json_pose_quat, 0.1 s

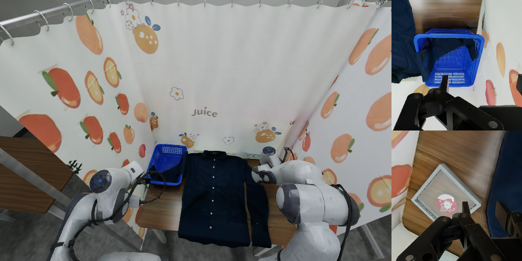R 563 -423 94, 12 -25 -96, -30 91 -28, 39. L 345 353 383, 47 1 -88, 2 100 2, 88. Camera -50 42 1152, 70 3 -71, 4 -100 -1
{"right": {"position": [0.563, -0.423, 0.094], "rotation": [0.039, -0.160, 0.977, -0.137], "gripper": 0.039}, "left": {"position": [0.345, 0.353, 0.383], "rotation": [0.245, 0.011, 0.969, 0.008], "gripper": 0.088}}

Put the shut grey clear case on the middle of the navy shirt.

{"right": {"position": [0.584, -0.431, 0.073], "rotation": [0.025, -0.163, 0.974, -0.153]}}
